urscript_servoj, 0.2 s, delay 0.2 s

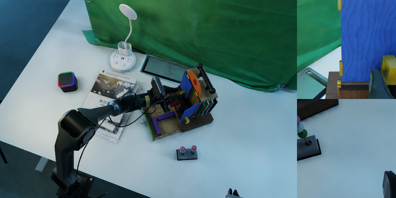R joints 9 16 -17 -4 41 5, 165 -280 162, 80 8 -60, 10 -100 0, 12. L joints -22 115 -67 51 -43 -32, 470 18 160, 61 -77 -19, -78 -62 0, 26. Camera 31 -19 1020, 39 15 -91, 35 -94 0
servoj([0.1637, 0.2860, -0.2922, -0.0745, 0.7199, 0.0894]) # right
rq_move(225) # right
servoj([-0.3806, 2.0041, -1.1679, 0.8939, -0.7480, -0.5528]) # left
rq_move(189) # left

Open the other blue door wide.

rq_move(226) # right
servoj([-0.4206, 2.0614, -1.2455, 0.8607, -0.7177, -0.5499]) # left
